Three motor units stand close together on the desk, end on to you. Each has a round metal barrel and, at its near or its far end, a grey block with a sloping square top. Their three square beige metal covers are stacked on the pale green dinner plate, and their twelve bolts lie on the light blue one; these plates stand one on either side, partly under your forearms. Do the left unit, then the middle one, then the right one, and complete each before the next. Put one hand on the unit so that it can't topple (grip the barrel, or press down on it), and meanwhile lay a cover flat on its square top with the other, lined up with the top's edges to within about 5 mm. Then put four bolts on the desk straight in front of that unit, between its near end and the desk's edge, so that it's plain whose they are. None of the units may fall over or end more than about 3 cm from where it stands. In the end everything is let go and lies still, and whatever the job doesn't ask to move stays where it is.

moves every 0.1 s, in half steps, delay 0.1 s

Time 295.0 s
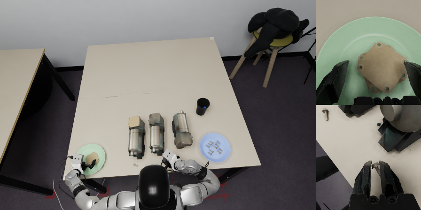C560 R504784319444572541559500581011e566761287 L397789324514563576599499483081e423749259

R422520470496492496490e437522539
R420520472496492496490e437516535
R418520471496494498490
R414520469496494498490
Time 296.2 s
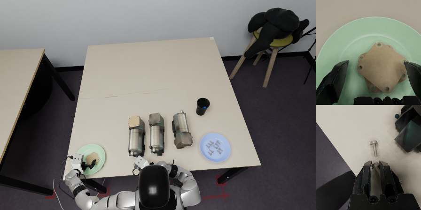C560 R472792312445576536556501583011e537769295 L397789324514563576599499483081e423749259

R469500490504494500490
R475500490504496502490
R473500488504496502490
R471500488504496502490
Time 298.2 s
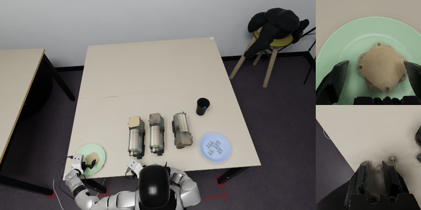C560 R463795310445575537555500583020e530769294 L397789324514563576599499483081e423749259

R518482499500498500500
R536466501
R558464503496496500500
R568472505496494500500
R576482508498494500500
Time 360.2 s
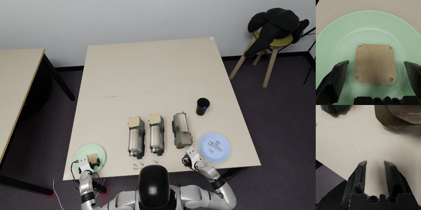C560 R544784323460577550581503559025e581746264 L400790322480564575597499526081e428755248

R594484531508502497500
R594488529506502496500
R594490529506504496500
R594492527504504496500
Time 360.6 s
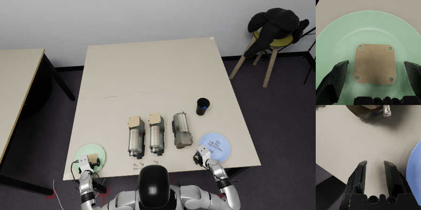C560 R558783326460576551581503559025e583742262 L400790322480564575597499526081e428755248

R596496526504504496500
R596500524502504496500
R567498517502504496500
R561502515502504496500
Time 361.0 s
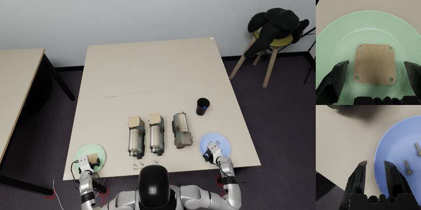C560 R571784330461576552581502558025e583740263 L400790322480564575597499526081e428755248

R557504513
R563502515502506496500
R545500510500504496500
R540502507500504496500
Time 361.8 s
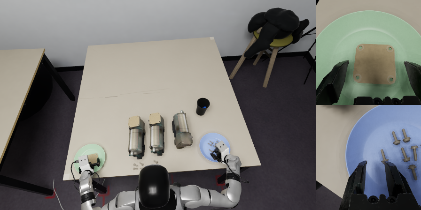C560 R582787332461576552582502558025e583742269 L400790322480564575597499526081e428755248

R528502504
R528502504
R526500504
R522498504
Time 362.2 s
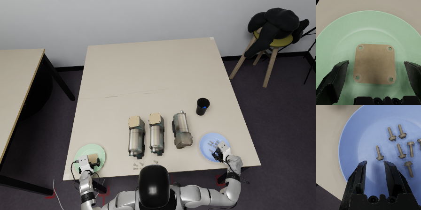C560 R584789333462576552582502558025e582743270 L400790322480564575597499526081e428755248

R518494503
R514492503
R512492501
R512490503
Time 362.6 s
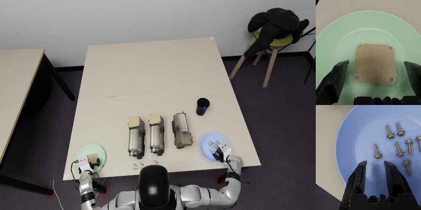C560 R585790332462577552582502558025e582743271 L400790322480564575597499526081e428755248

R512490503
R510490505
R508494503
R506498500
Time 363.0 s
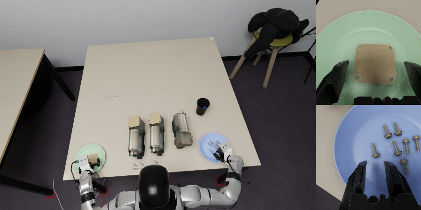C560 R586789333463576553582501557025e582743270 L400790322480564575597499526081e428755248

hold
hold
hold
hold
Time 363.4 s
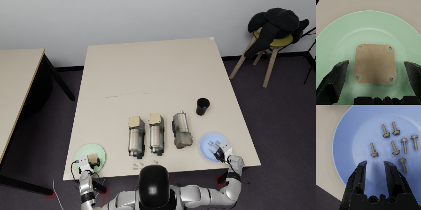C560 R587789333463576553582500557025e582743271 L400790322480564575597499526081e428755248

R489508515
R477518532
R480532527
R489544507
R498538498
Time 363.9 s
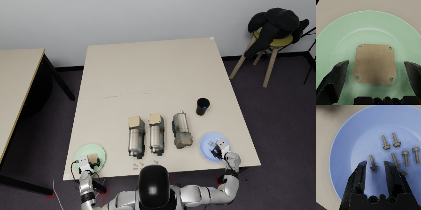C560 R583791337463575554582500557025e581745274 L400790322480564575597499526081e428755248

R498526500
R498516500
R496510500
R496504500498498500475
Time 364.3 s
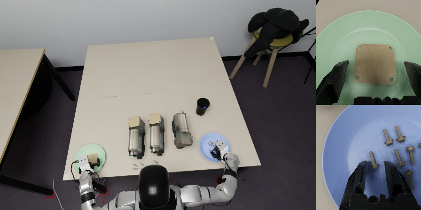C560 R584795337463576553583500556025e580747275 L400790322480564575597499526081e428755248

R496504500498498500475
R496504500498498500488
R496504500500500500490
R496502500500500500490
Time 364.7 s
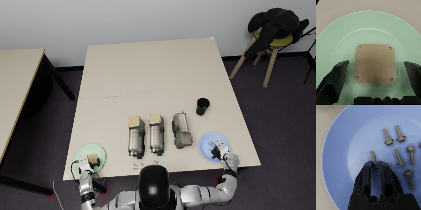C560 R584795337463577553582500557010e580747275 L400790322480564575597499526081e428755248

R496502500500500502490
R498490500
R500478498
R498450500
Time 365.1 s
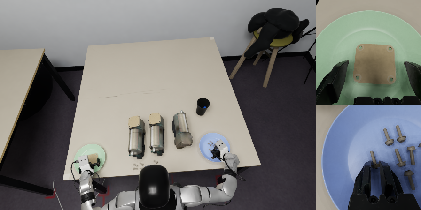C560 R584795337464577552582500557010e581747275 L400790322480564575597499526081e428755248

R496422504
R494440506
R494468506
R496488506
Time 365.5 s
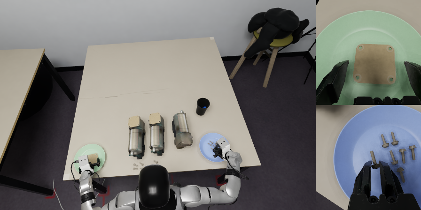C560 R584786337464577552582501557010e582741273 L400790322480564575597499526081e428755248

R498492504
R500492506
R500492506
R500494504
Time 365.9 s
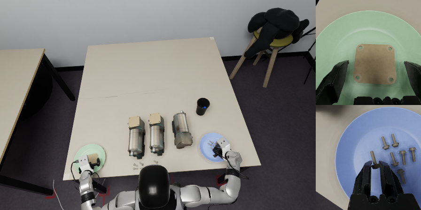C560 R583785337463577553582501557010e582741273 L400790322480564575597499526081e428755248

hold
hold
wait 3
R477494482496494496490
R454488466494488494490
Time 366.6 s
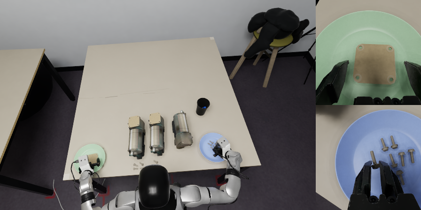C560 R583785337463577552582501557010e583741272 L400790322480564575597499526081e428755248

R431484460494484496490
R422482468498486498490
R420486472498488496490
R420490472498488496490
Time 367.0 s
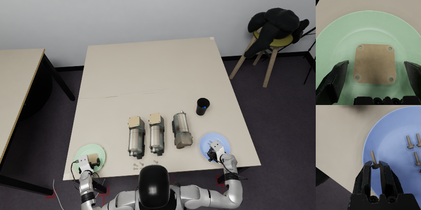C560 R571784328462581544577501563010e584736266 L400790322480564575597499526081e428755248

R422494472498488496490
R424498468498490496490
R422500470498490496490
R422504468496492498490
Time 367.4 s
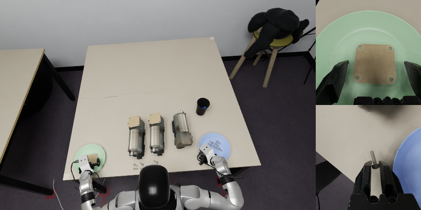C560 R558783323462583541572499569010e584735264 L400790322480564575597499526081e428755248

R422508470496492498490
R420512466494492498490
R418514466494492500490
R419518464494492500490
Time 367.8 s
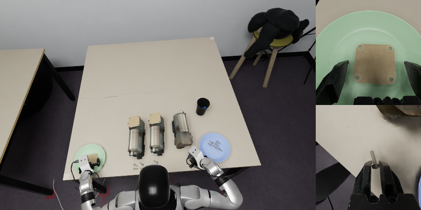C560 R544782320461583539568497573010e583738268 L400790322480564575597499526081e428755248

R420522466492492499490
R420524466492492499490
R421526464490492501490e474558554
R421528462490490501490
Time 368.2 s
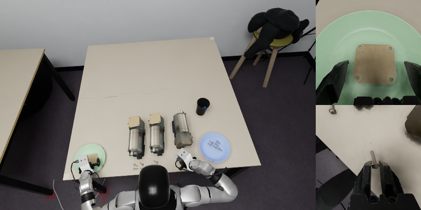C560 R531783318460583539565497576010e581743275 L400790322480564575597499526081e428755248

R420528468492490501490
R420528470494490500490
R420530474494490502490
R425530478496490502490
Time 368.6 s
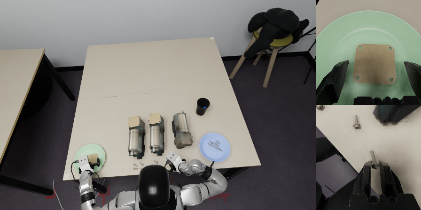C560 R516786315456582536561498579010e574753285 L400790322480564575597499526081e428755248

R451522484496492500490
R459520489498494500490
R458518493500494500490
R452516494502494502490
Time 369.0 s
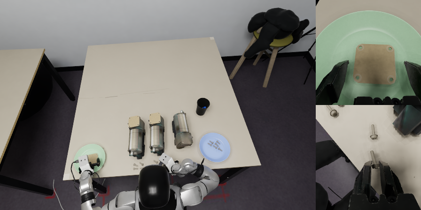C560 R507790313454583533558501581010e567758290 L400790322480564575597499526081e428755248

R464514499504494500490
R476510498
R480508498
R478508496
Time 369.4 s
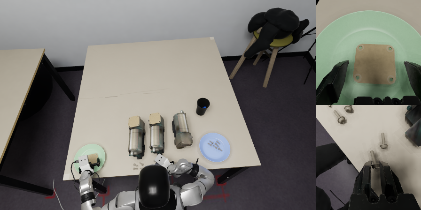C560 R502792312453582532557500582010e563762292 L400790322480564575597499526081e428755248

R478510494
R480510496504496502490
R480510496504496502490
R478510496502496504490
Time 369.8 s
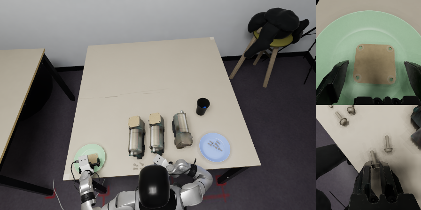C560 R500794312453582532556500583010e561763292 L400790322480564575597499526081e428755248

R480508494
R486504495502496502514
R488500495502496502509
R490498495502496502506
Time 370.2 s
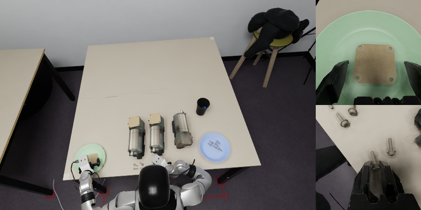C560 R499795312452582532556500583020e560764291 L400790322480564575597499526081e428755248

R490498495
R490498495
R492498495
R494498496
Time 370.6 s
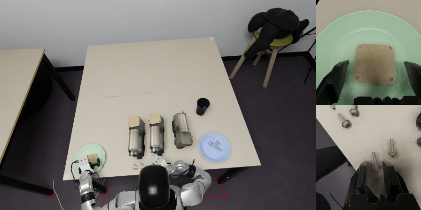C560 R498795312451581532555500583019e560764291 L400790322480564575597499526081e428755248

R496498498
hold
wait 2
R515478511500508500500
R530458520502514500500
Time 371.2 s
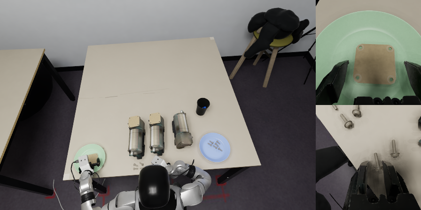C560 R498795312451581533555500583019e560764291 L400790322480564575597499526081e428755248

R550452522500514502500
R563458521500512504500
R571468522502512506515
R571470520502510506515
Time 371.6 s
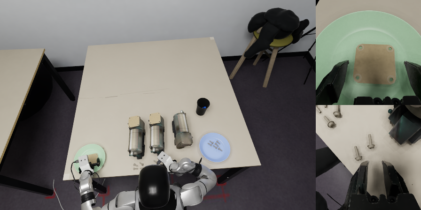C560 R507788316454581537562499578022e567759290 L400790322480564575597499526081e428755248

R574474526506512504509
R576476532506512502500
R578480534506514502500e542454449
R579480538508514503500
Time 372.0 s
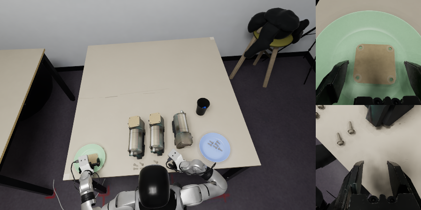C560 R520785318455580539567501574034e576752281 L400790322480564575597499526081e428755248

R579482538508516503500
R581482540510518503500
R583484543508520501500
R587484543508522499500
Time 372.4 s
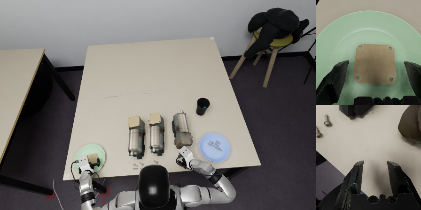C560 R535784323457579545574502567034e581745271 L400790322480564575597499526081e428755248

R587486543508524499500
R589490541506526498500
R589492541506526498500
R591492539504528496500
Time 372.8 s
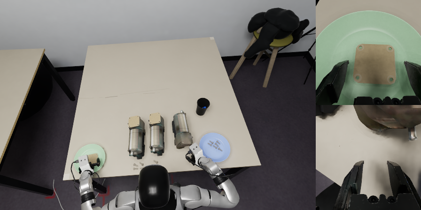C560 R549783329463577552583502556034e583742267 L400790322480564575597499526081e428755248

R591496537504530496500
R591498537502532496500
R592500535502534498500
R592502535502536498500
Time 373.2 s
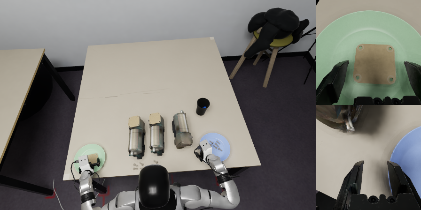C560 R563784334473577558591501541034e583742267 L400790322480564575597499526081e428755248

R562500523502524498500
R557504520500522498500
R555506518500524498500
R559506521500526498500
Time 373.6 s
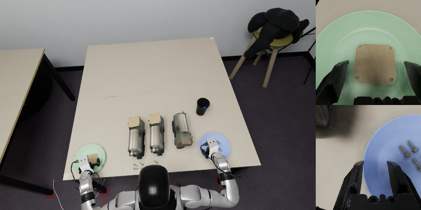C560 R572785339481577561596502528034e582743268 L400790322480564575597499526081e428755248

R545504512500518496500
R539506509500516496500
R535506509500516498500
R535504511500516498500
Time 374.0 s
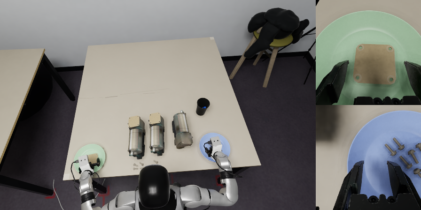C560 R577786340486577562598502521034e582744270 L400790322480564575597499526081e428755248

R533504509500516496500
R532504506500514496500
R530504504500514498500
R530502504500512498500
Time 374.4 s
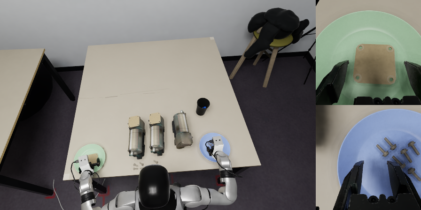C560 R580788341490577563599502514034e582745271 L400790322480564575597499526081e428755248

R528502506500512496500
R522500506500508496500
R516496503502506496500
R514496499
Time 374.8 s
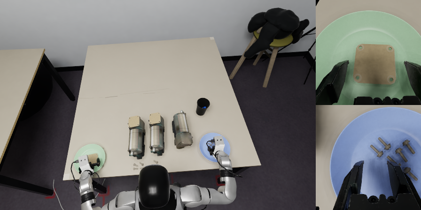C560 R582789342493577563600502509034e581746272 L400790322480564575597499526081e428755248

R514494501
R512490503
R512490503
R512492501
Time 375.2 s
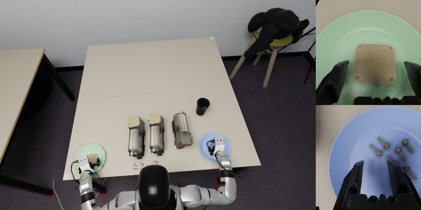C560 R582789342493577563600501509034e581746271 L400790322480564575597499526081e428755248

R508496501
R506498500
R502500500
hold
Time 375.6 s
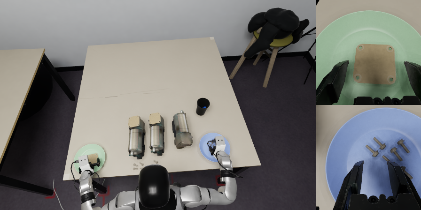C560 R584789342495577564600500508034e581746272 L400790322480564575597499526081e428755248

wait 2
R499506514
R498512526
R500520528
R501524514
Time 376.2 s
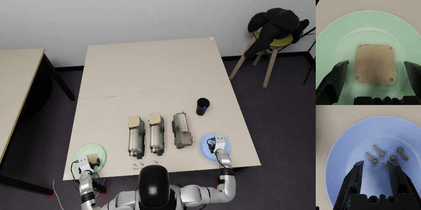C560 R583789347495576565600500508034e581747275 L400790322480564575597499526081e428755248

R502524506
R498524502
R496522502
R496520502
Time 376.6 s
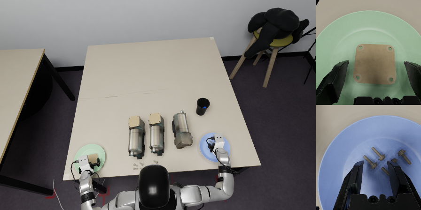C560 R584792348496577564600500507034e580748277 L400790322480564575597499526081e428755248

R498514502
R496514502
R496516502
R494514500
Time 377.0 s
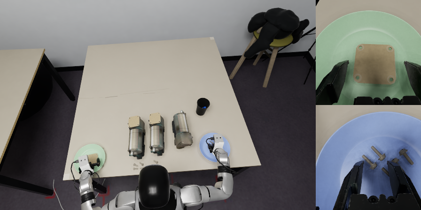C560 R584794348496577564600500507034e579749277 L400790322480564575597499526081e428755248

R496508500
R496504500
R496506500
R496504500
